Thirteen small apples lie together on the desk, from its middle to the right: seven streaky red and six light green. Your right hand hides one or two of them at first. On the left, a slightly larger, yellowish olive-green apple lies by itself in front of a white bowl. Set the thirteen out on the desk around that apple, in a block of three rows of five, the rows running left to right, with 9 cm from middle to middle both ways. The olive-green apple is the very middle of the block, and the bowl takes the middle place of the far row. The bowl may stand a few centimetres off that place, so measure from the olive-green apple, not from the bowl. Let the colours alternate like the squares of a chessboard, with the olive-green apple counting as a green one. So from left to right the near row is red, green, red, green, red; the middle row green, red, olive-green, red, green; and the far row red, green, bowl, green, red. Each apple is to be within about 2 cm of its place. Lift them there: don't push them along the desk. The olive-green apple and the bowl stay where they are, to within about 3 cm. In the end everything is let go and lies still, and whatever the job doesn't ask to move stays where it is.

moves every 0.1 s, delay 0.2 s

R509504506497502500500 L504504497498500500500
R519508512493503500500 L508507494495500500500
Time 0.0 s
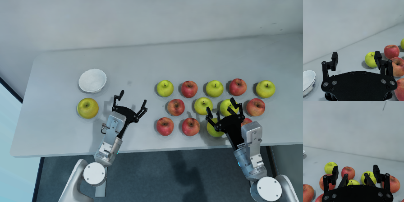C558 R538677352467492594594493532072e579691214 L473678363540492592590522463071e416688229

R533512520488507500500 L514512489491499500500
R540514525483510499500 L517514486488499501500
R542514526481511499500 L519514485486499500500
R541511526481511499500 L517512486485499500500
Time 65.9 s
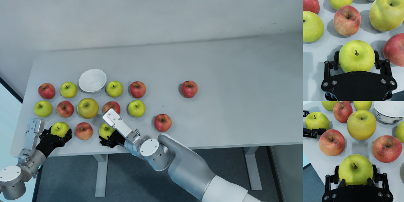C558 R444712350432550554562500579066e551668266 L401712352519550585598500478066e377652222

L497501500
L498501500
hold
hold
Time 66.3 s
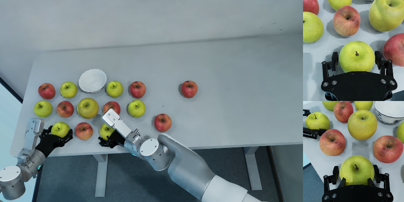C558 R443713350431550553561500579070e551668266 L401712352520550585597500478071e377652222

hold
R504492497 L498489494
R508482493 L497478488
R517468492500502500500 L504464482
R524460492499503500500 L514458477
R537464504499507500500 L539467484498502501500
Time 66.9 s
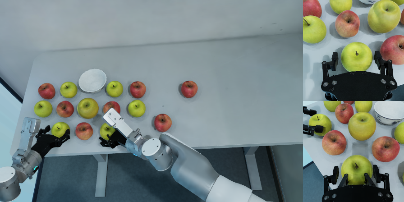C558 R446708348432551553561499579070e555668266 L401706350520550585598499478071e375648220

R547472515498511500500 L557482492496502502500
R554486525497514499500 L572490501497503500500
R553492529497515498500 L574494506498503499500
R553499532497516498500 L574498508498503499500
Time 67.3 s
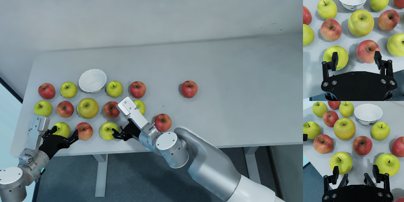C558 R462696351439553559570501571070e566669265 L417696344519554582597501477071e374644219

R552501533497517498500 L574498508497503499500
R554505533496517498500 L574498508497503499500
R553504533496517498500 L575498508497503499500
R555504534496517498500 L574500507497503500500
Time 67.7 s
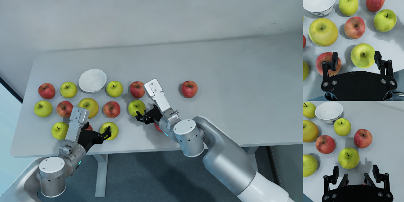C558 R483696364455557569584501554070e569669265 L444697347520558579597501475071e384660231

R553502534496516498500 L573500507497503500500e552529535
R550502533497514498500 L572500507497503499500e554523532
R548501531498512498500 L570500507498502499500
R539501525498509499500 L556500505498502500500
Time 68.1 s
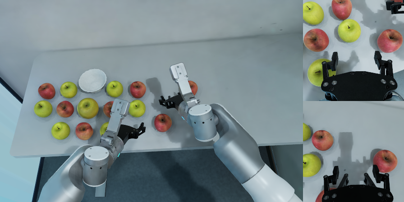C558 R505698377474562574594501533070e570667266 L472698350522562575596501471071e402672245

R531499520499507499500 L545500503
R516499511500504500500 L522499502
R505498504 L509499500
hold
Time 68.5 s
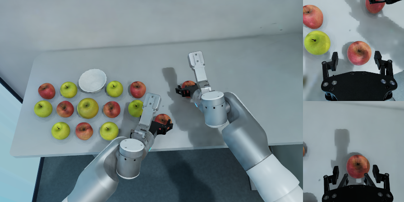C558 R519699386483565575598500522070e570663269 L492698352523564573595500469071e418676254

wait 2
R500509504 L501509504
R500518507 L503519507
R499525508 L504526507
R498526509 L504526507
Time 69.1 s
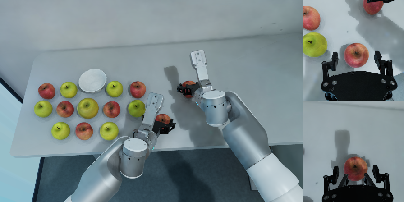C558 R519701388484564575598500521070e569663269 L493700353523564573595500470071e419676254

R498523507 L503523506
R499519505 L503519505
R499512504 L502513503
R499509503 L502509502
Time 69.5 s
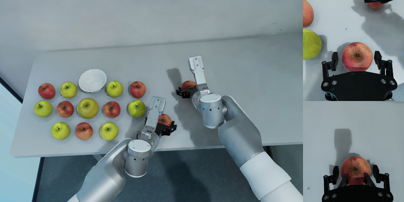C558 R519710391484564575598500521070e565662271 L494710356523564573595500470071e420676255

R500504502500500500460 L502505501500500499460
R500501500500500500460 L502502500500500499460
R500499500500500500460 L500500499500500500460
R500499500500500500460 L500500499500500500460
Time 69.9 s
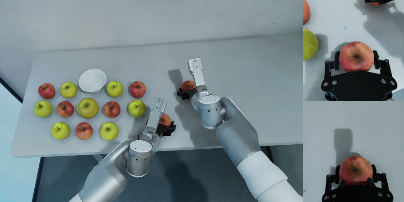C558 R519713392484564575598500521059e563661271 L494713357523564573595500470059e421676255

R500500500500499499460 L501500499500500500460
R500500500500499499460 L501500499500500500460
R500493500 L500488499
R500486499 L500476498
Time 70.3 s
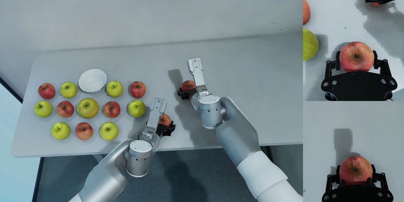C558 R519713392484564575598500521058e563661271 L494713357523564573595500470057e421676255

R500476500 L490460499
R499470499 L480449500
R489469492 L457457502
R479471484501498501490 L442470501501498500490
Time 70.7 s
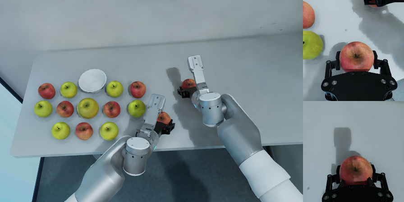C558 R519708391484565574598500522058e565661271 L492703355524565572595500469057e418675255

R468482476500495501490 L430485501501497501490
R468490473500495500490 L432492499
R465496471500494500490 L429497499500498500490e450474475
R463498471501494501490 L428496499500497501490e454471474
